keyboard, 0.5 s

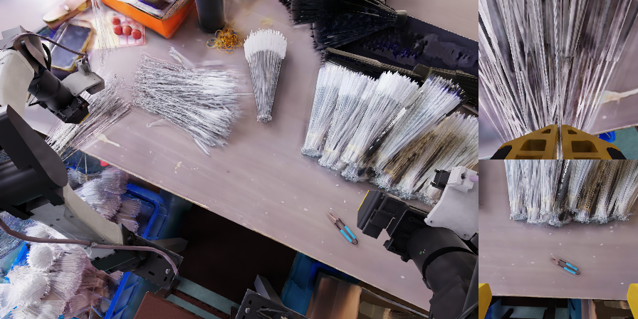R 257 455 22, 20 86 48, 92 0 -38, 94. L -388 721 281, 2 100 -5, 78 -4 -63, 1. Camera 784, 1 97 23, 100 -1 0

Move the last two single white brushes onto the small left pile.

L> a3 f17 w1 x1
